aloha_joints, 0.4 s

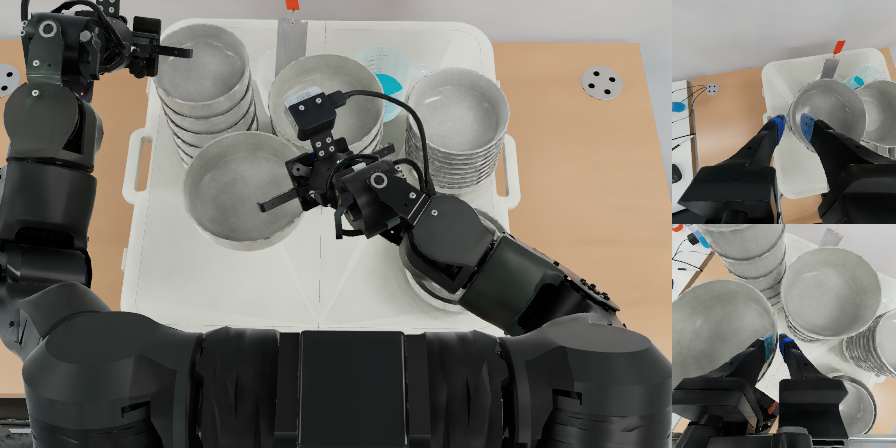R joints 35 15 -59 91 34 -27 -53, 344 51 196, 57 38 -72, 51 -86 -5, 4. L joints -48 -32 19 66 -41 -6 65, 466 239 265, 63 -12 -77, -16 -99 2, 19. Camera -95 11 981, 42 0 -91, 1 -100 1
[-0.830, -0.560, 0.339, 1.150, -0.714, -0.113, 1.136, 0.20, 0.609, 0.256, -1.030, 1.592, 0.601, -0.470, -0.919, 0.05]

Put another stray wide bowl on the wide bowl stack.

[-0.563, -0.759, 0.180, 1.522, -0.853, -0.046, 1.248, 0.21, 0.756, 0.422, -0.781, 1.470, 0.771, -0.130, -0.960, 0.00]
